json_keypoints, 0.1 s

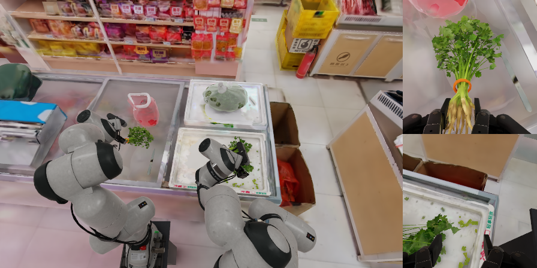R 302 -230 223, 2 -63 -77, -98 -16 11, 61. L 493 477 206, 23 -13 -97, -50 -87 0, 36. Camera -151 -2 1255, 55 1 -83, 0 -100 -1
{"right": {"points": [299.8, -153.9, 316.1, 341.6, -223.3, 218.6, 261.7, -236.4, 227.8]}, "left": {"points": [465.8, 491.9, 322.4, 479.0, 452.4, 206.4, 507.0, 501.2, 206.6]}}

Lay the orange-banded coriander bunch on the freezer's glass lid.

{"right": {"points": [296.8, -149.0, 300.1, 332.1, -220.8, 203.0, 257.2, -228.4, 210.9]}, "left": {"points": [448.3, 502.4, 308.1, 461.6, 462.7, 192.2, 489.7, 511.3, 192.4]}}
